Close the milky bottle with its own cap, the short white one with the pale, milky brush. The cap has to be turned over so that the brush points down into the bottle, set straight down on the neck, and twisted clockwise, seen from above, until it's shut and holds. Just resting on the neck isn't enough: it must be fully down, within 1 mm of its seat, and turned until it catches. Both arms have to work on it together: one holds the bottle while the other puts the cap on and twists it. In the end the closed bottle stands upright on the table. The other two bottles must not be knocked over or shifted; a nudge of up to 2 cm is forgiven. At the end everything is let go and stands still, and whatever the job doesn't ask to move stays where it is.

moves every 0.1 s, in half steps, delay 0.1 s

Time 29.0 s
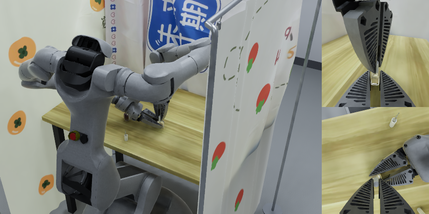C535 R499802662500600500432500573014e541687594 L500809661585550483481499402026e361719650

R496502498500548500490e500494500
R495502499501546502490e499492503
R495502499500546500490
R496502498500546500490
R500500500500500500490
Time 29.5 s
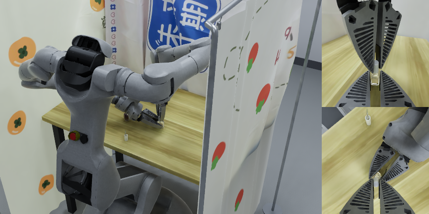C535 R499802661501600500469500595014e541687594 L500809661585550483481499402026e361719650

R500500500500500500490
R497500499500508500490
R500500500500506500490
hold
hold
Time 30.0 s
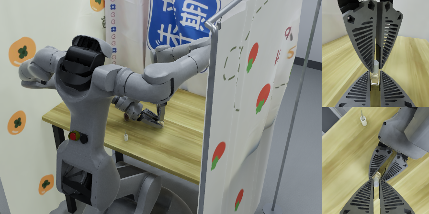C535 R499801661501600500473500596014e540687594 L500809661585550483481499402026e361719650

R497506499500506500490 L498506501
R497508499500512500490 L498510501
R497510499500516500490 L498512501
R499512498500516500490 L497512499
R498510497499510503490 L499508498
R498506497 L499506498
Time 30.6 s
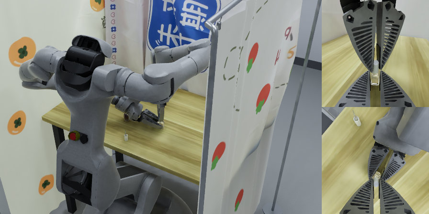C535 R499803662501600501482500598014e540688595 L500811661585550483481499402026e362720650

R496504498e498494504 L499504498
R496504498e498492504
hold
hold
hold
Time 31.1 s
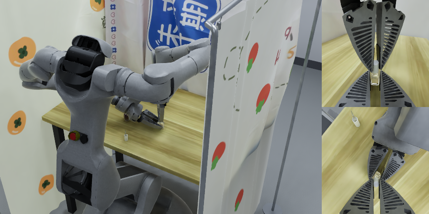C535 R499803662501600500484500599014e540688595 L500811661585550483481499402026e362720650

R499502498500498500531 L500502500500498500524
R499500498500498500531 L500500500500498500524
R499500498500500500524 L499500498500500500521
hold
hold
hold
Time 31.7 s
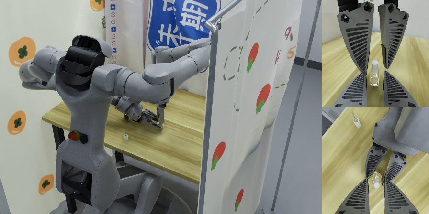C535 R498803661500600500483500599043e540688595 L500811661585549484482499402048e362720649

hold
R501490502 L492496502
R501480502 L486492504
R510462497 L475480505
R519450493 L465470507
R541452487 L459466510
R558460480 L459466510
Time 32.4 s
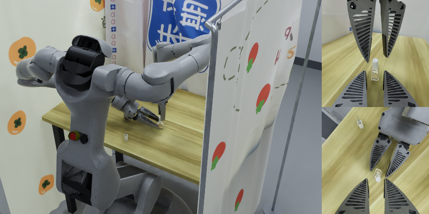C535 R501796660500600500483500599044e542683593 L494807663585550484481500402048e358716649

R552474481 L470472508
R541484487e520472479 L479480508
R521492492e508480490 L492488502
R505492504 L498494501
R498496504 L502496499
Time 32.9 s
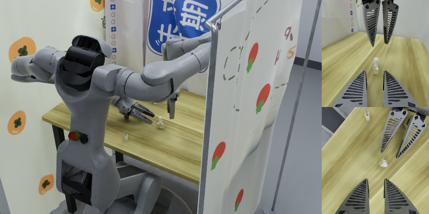C535 R511792656501600500484500599044e548677587 L489803665585550484481500402048e353710649

L502496499
L502496499
L503496501
L503496501
hold
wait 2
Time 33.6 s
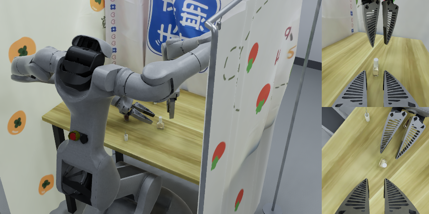C535 R510792657501600500484500599044e548677587 L489802664585550484482499402048e353710649

hold
hold
hold
hold
hold
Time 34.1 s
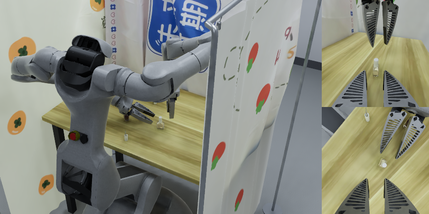C535 R510792657501600500484500599044e548677587 L489802664585550484482499402048e353710649

hold
hold
hold
hold
hold
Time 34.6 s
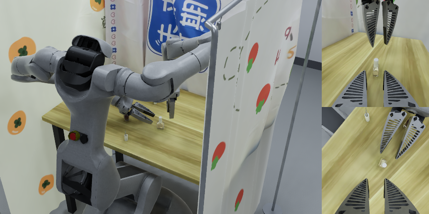C535 R510792657500600500484500599044e548677587 L489802664585550484482499402048e353710649

done
